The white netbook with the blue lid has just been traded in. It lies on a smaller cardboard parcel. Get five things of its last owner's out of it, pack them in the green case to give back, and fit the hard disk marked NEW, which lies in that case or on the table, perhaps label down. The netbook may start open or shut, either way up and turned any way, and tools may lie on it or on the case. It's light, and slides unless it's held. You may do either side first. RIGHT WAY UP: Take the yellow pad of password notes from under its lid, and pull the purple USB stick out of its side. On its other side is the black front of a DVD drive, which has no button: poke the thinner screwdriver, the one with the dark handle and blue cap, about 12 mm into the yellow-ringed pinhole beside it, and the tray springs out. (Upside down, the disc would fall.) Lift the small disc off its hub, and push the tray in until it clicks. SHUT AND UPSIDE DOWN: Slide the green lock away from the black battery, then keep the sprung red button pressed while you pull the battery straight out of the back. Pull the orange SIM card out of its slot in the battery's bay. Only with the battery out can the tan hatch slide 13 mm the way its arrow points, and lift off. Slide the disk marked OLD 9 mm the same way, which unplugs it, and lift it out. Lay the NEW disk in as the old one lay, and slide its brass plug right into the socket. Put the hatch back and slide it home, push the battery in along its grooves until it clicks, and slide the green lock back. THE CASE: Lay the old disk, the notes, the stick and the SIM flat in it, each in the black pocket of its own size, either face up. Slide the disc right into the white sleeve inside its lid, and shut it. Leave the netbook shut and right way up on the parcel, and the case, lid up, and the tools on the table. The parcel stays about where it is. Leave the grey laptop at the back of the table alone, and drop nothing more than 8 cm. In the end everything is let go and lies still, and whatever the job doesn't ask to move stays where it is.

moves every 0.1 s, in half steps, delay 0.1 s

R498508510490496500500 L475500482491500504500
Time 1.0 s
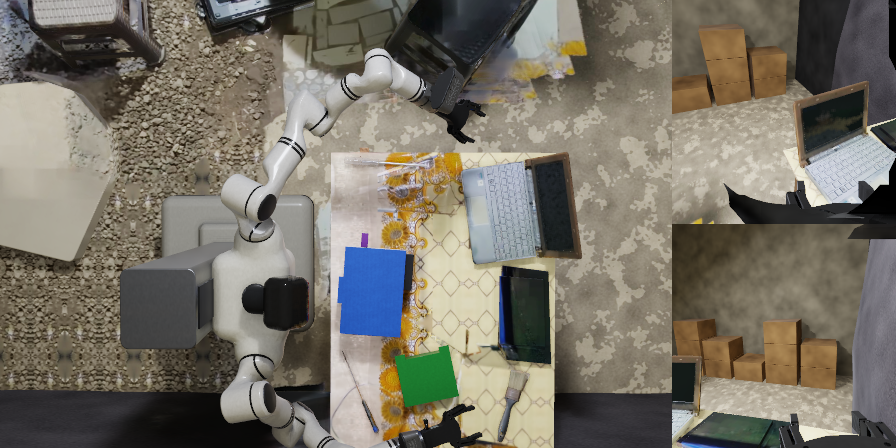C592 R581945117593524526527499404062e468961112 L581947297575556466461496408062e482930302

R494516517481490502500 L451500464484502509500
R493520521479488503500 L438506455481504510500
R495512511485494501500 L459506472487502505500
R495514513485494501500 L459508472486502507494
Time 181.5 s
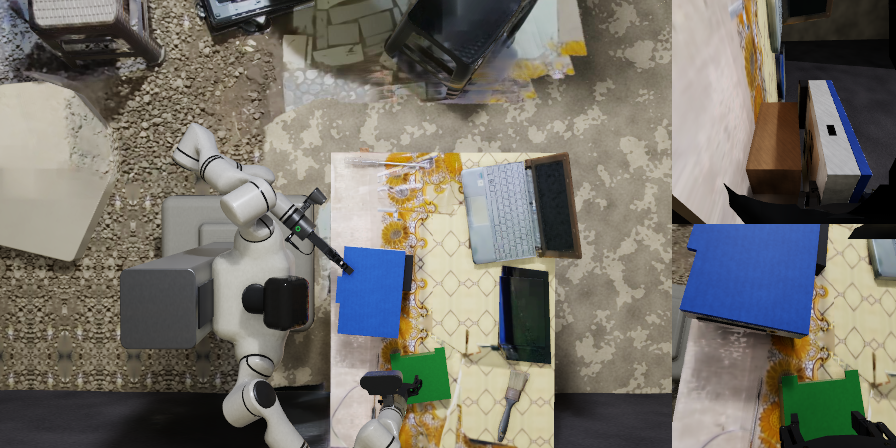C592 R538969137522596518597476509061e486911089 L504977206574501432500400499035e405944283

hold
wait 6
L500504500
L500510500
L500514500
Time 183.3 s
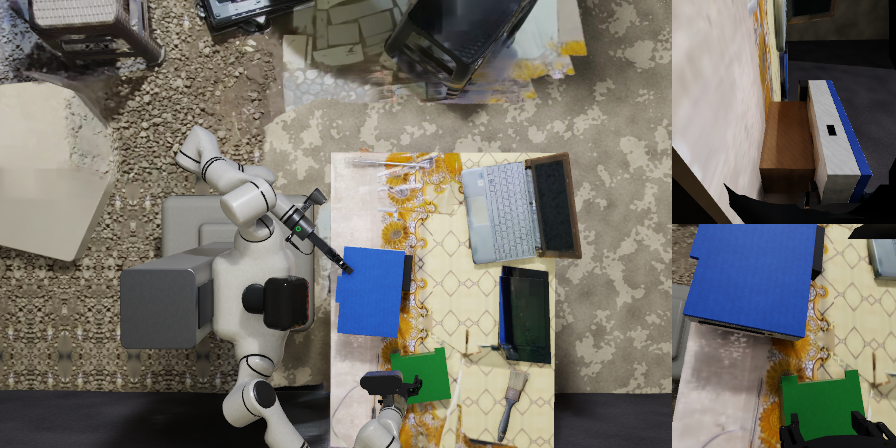C592 R538969137522596518597476509061e486911089 L504981206574500432500400500035e406947282

hold
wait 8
L500502500502500500518
L500502500502500500518
L500502500500500500514
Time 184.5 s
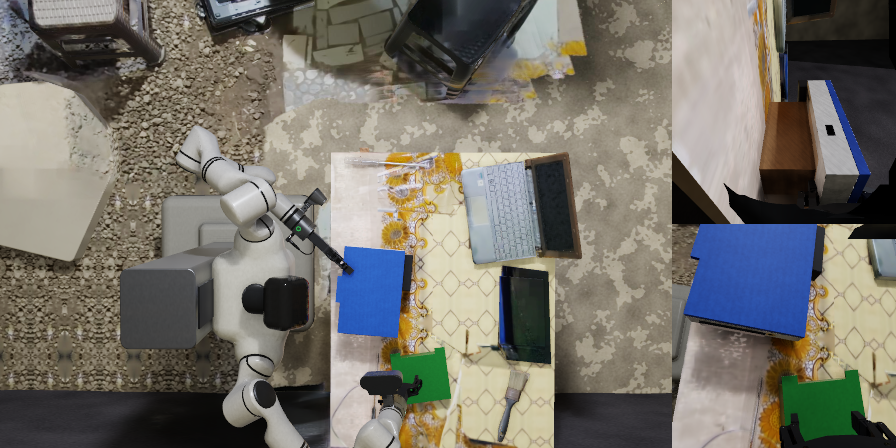C592 R538969137522596518597476509061e486911089 L504981206574500432500400500037e406947282

L500508502
L500510502
L500510502
L498510502
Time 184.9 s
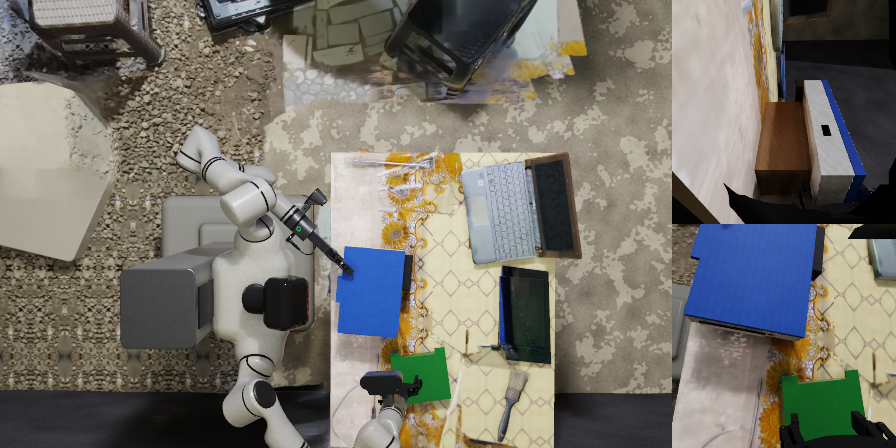C592 R538969137522596518597476509061e486911089 L504980206574498432499400501051e407947282

L484510515
L469510530
L461514538
L461514534
L474514523
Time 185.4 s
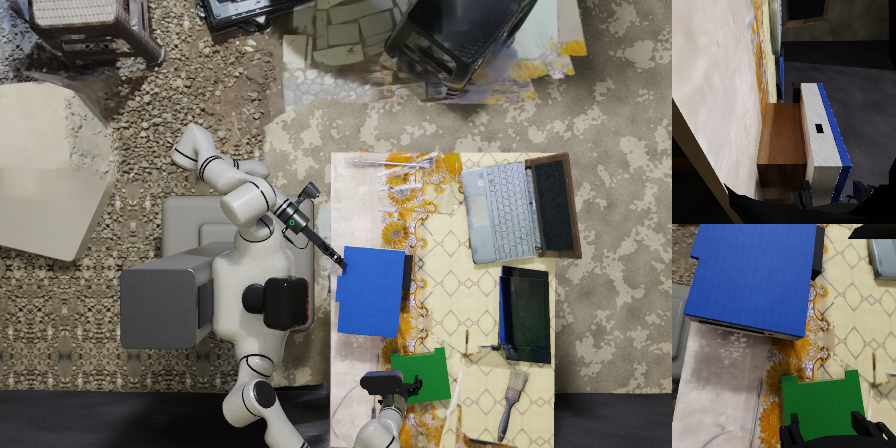C592 R538969137522596518597476509061e486911089 L499979210574498432498400501051e404943283

L479512520
L479510520
L477514519
L480514516
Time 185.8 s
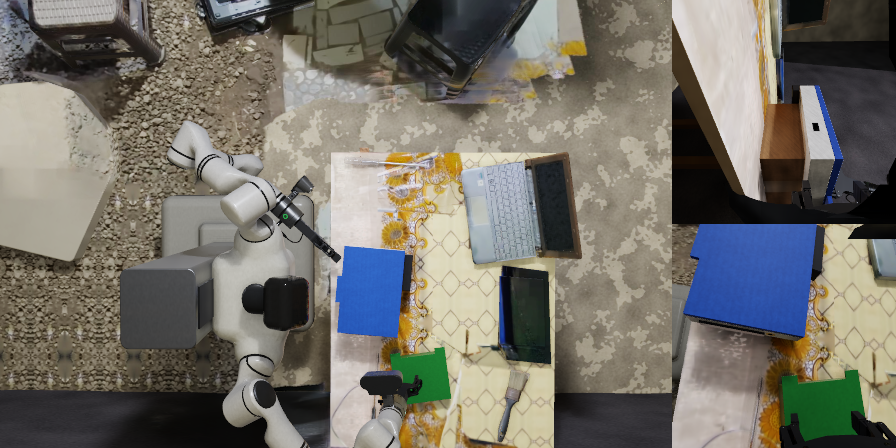C592 R538969137522596518597476509061e486911089 L495979214574498432498400501051e402940284

L487512511
L490512510
L487512511
L485512513
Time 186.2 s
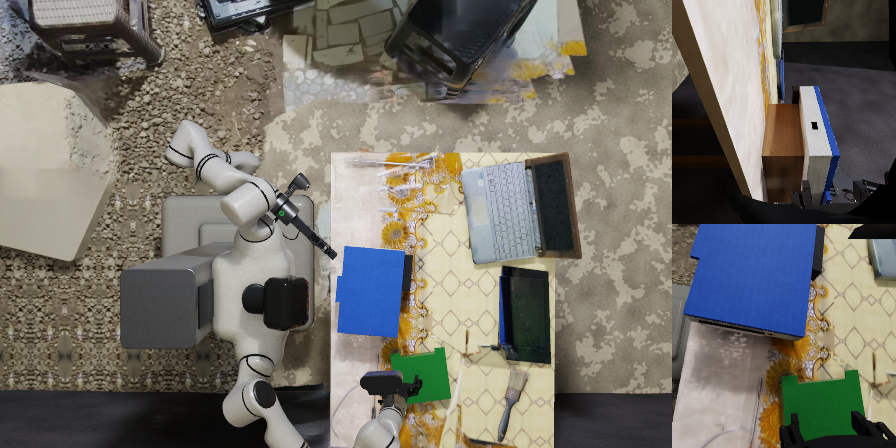C592 R538969137522596518597476509061e486911089 L493979216574498432498400501051e402939284

L485510513
L490512510
L495512505
L497512503
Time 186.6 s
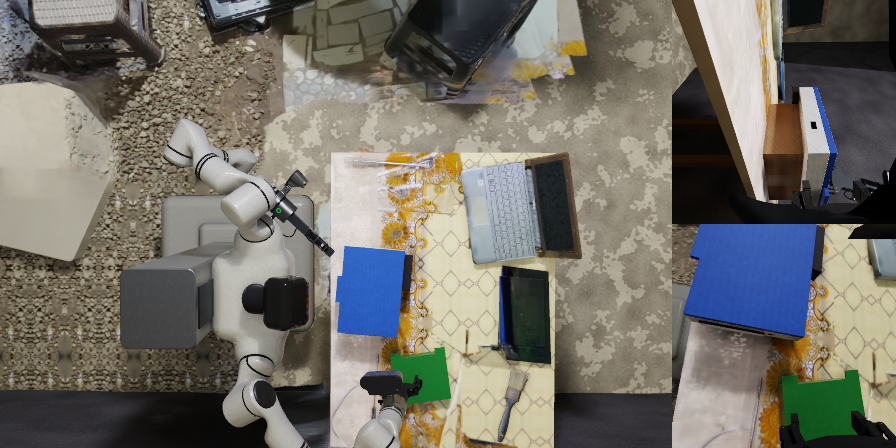C592 R538969137522596518597476509061e486911089 L491979218574498432498400501051e401937285

L497510503
L498510502
L498510502
L498510502
L496510501
L496510501
L498510502
L498510502
L498510502
L496510501
L500480508
L505450513
L506438518
L504444517505500505500
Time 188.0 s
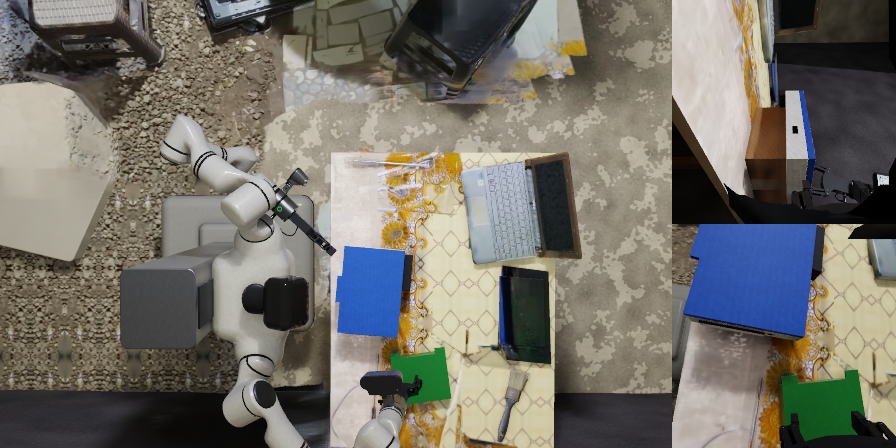C592 R538969137522596518597476509061e486911089 L492973219574497432498400502051e400933287

L499474512505500505500
L495504505503500505500
L495514503
L498512502
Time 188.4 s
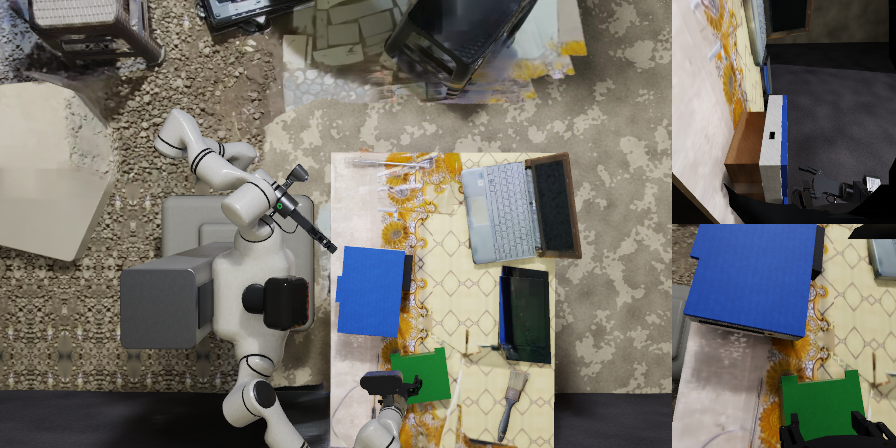C592 R538969137522596518597476509061e486911089 L493964221574498432498400501051e398926289

L498510502
L498510502
L498510502
L498510502
L498510502
L498508502
L498506502
L498504500
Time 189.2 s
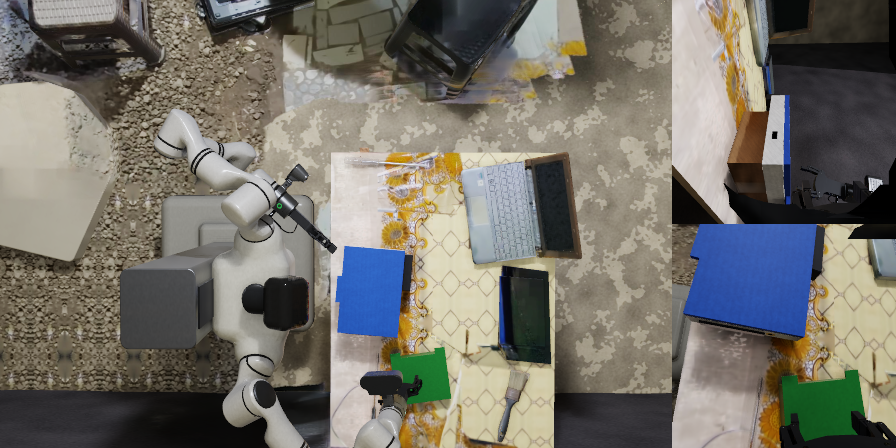C592 R538969137522596518597476509061e486911089 L493965221574499433499400500051e398926289

L500504500
hold
hold
hold
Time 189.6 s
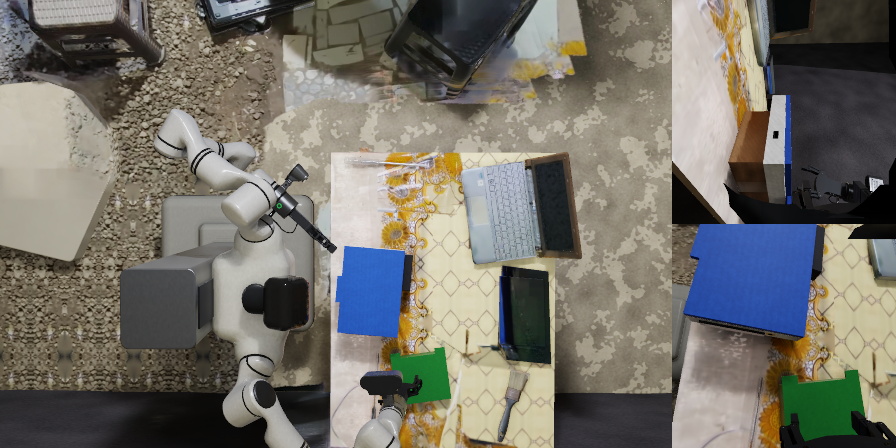C592 R538969137522596518597476509061e486911089 L493965221574500433500400500051e398926289

hold
hold
hold
hold
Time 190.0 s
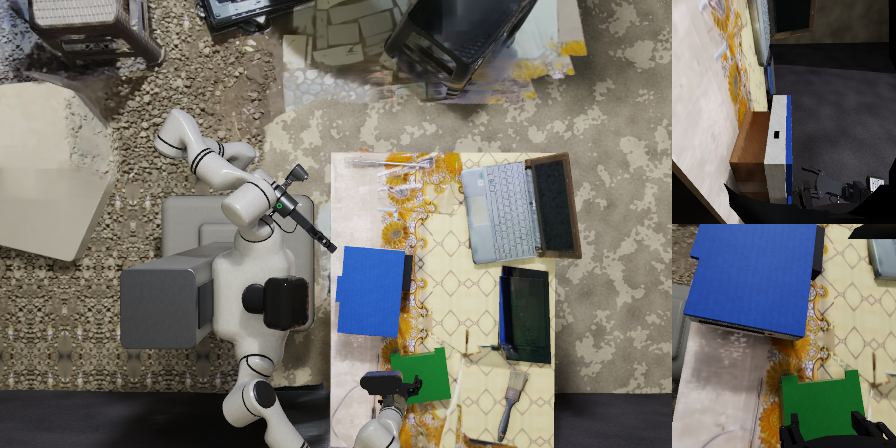C592 R538969137522596518597476509061e486911089 L493966221574500432500400500051e398926289

hold
hold
hold
hold
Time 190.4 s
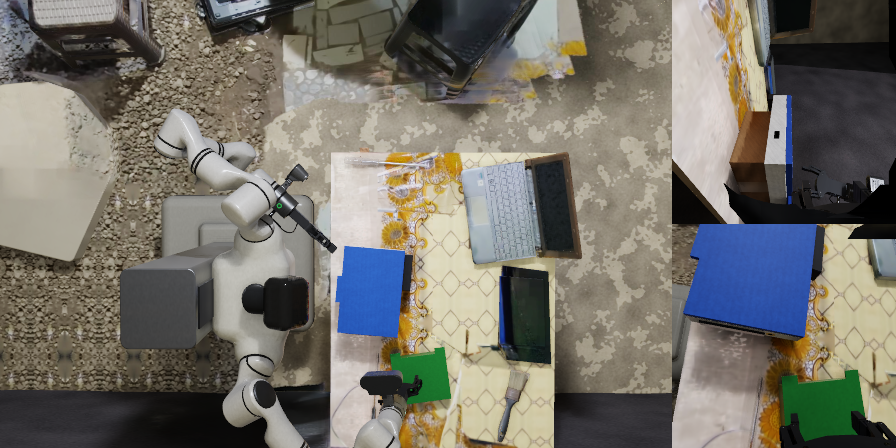C592 R538969137522596518597476509061e486911089 L493966221574500432500400500051e398926289

done
